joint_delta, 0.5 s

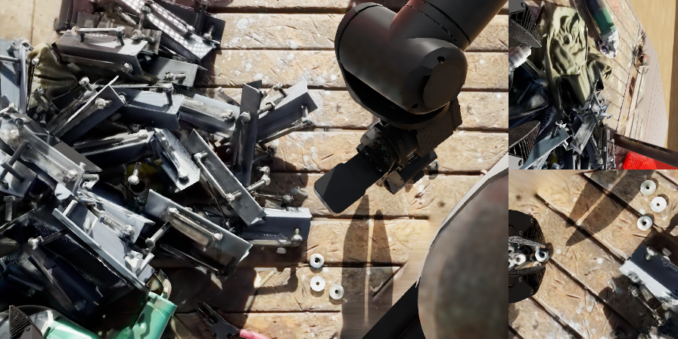R joints -53 -23 104 -106 -80 71 -35, 168 -61 34, 1 1 -100, 99 -13 1, 26. L joints 15 10 42 -110 -13 29 -68, 375 445 199, 74 -32 -59, -39 -92 2, 92. Camera 152 207 1018, 14 -14 -98, -70 -71 0

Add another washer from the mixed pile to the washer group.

R511507517534534475532499
